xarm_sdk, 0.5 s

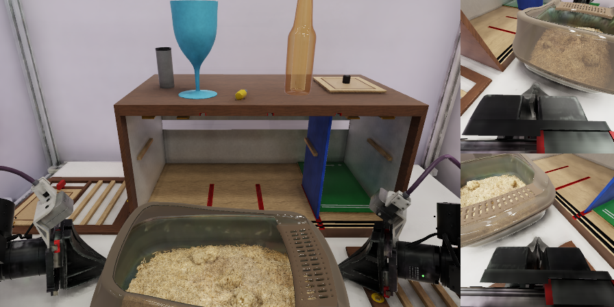R 287 -181 18, 44 87 -21, 89 -45 0, 0. L 278 231 25, 41 -89 -17, -91 -42 0, 0. Camera -145 6 425, 92 2 -40, 2 -100 0
right.set_servo_cartesian([287.4, -180.8, 17.9, 179.5, -78.1, 63.8])
right.set_gripper_position(0)
left.set_servo_cartesian([277.7, 231.0, 24.8, 179.1, -80.0, -64.1])
left.set_gripper_position(0)

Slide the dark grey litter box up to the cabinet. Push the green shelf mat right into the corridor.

right.set_servo_cartesian([282.0, -171.9, 26.2, 179.0, -80.2, 67.3])
left.set_servo_cartesian([277.7, 231.0, 24.8, 178.9, -80.1, -64.1])
